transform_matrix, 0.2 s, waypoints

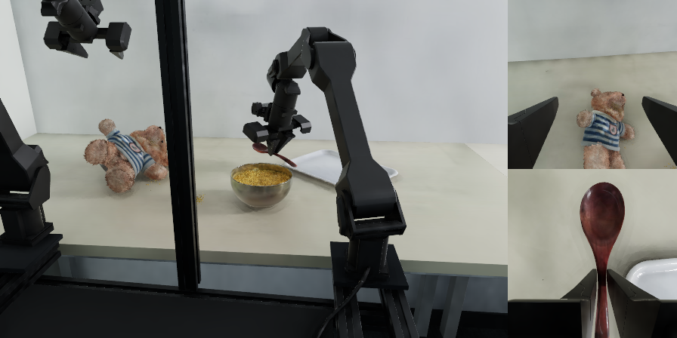R 472 -89 56, 20 21 -96, 70 -71 -1, 8. L 358 305 314, 77 2 -64, 1 -100 -1, 86. Camera -567 -215 418, 92 16 -37, 17 -99 0
right matrix: 0.687 0.700 0.196 0.472 0.667 -0.714 0.210 -0.089 0.287 -0.014 -0.958 0.056; gripper: 0.008
left matrix: 0.640 0.014 0.768 0.358 0.002 -1.000 0.016 0.305 0.768 -0.009 -0.640 0.314; gripper: 0.086

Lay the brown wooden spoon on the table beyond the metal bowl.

right matrix: 0.684 0.704 0.189 0.474 0.668 -0.709 0.224 -0.013 0.291 -0.027 -0.956 0.036; gripper: 0.003
left matrix: 0.639 0.014 0.769 0.358 0.002 -1.000 0.016 0.305 0.770 -0.008 -0.638 0.315
